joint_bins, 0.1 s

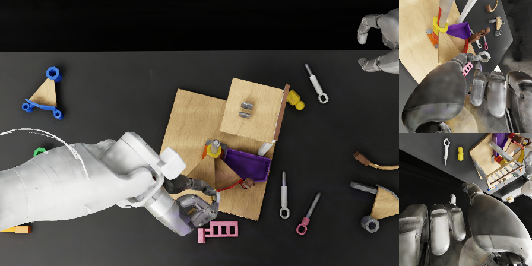R joints 101 -51 -16 70 -81 13 7, 583 -268 250, 2 26 -97, -100 6 0, 30, tips -50 -75 196, -46 -112 196, -26 -77 96, -8 -80 90, 10 -86 79. L joints 101 -36 -42 96 114 -46 -32, 312 5 130, 28 -83 -48, -95 -30 -5, 9, tips -43 87 189, -42 103 190, -25 79 99, -6 81 93, 14 87 84. Camera 260 33 1030, 20 0 -98, 2 -100 0

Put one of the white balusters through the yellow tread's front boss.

128 128 128 128 128 128 128 83 128 128 128 128 128 128 128 128 128 128 128 128 128 128 128 127 126 128 127 125 130 121 0 128 128 128 128 128 128 128 128 128 128 128 128 128 128 128
